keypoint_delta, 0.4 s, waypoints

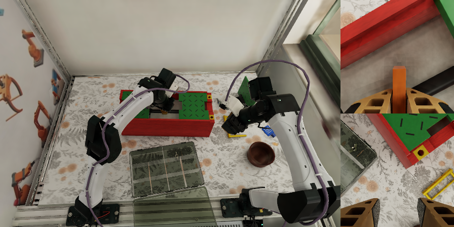R 224 643 378, -39 88 28, 60 1 80, 38. L -11 754 532, 20 92 34, 87 0 -50, 11. Camera 879, 1 84 54, 100 -1 0

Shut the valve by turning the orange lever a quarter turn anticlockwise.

R500500500497500497503500504 L513498491456498528470498502
